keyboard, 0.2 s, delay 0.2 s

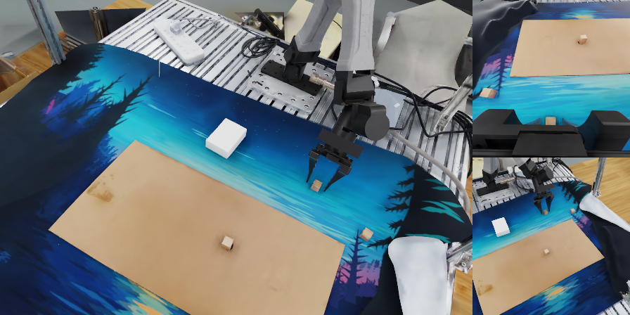R 273 661 441, -36 70 -61, -86 0 51, 44. Camera 680, 8 79 60, 99 -10 0

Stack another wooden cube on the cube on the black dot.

-
